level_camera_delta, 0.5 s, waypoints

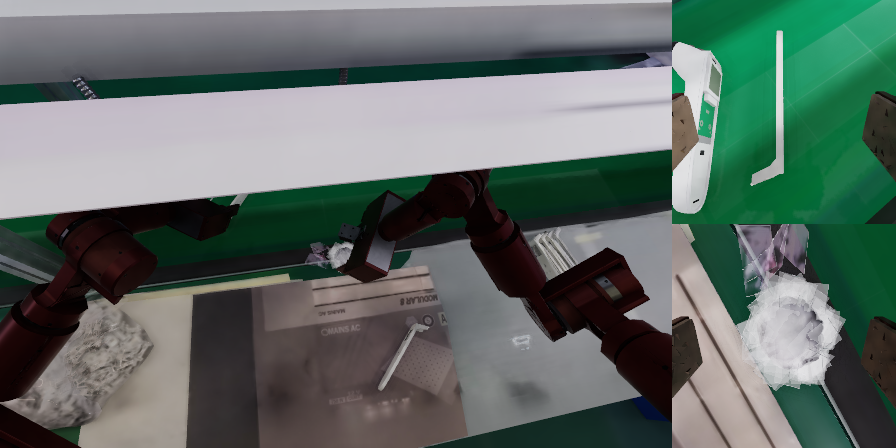R 77 589 231, -31 95 10, 33 0 95, 74. L -195 577 325, 28 77 58, 91 0 -42, 74. Base. Head -10 64. Camera 655, 7 89 44, 100 -8 0

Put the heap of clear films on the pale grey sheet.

R500516506495501485501 L500500500500500500501 B500500501 E500500
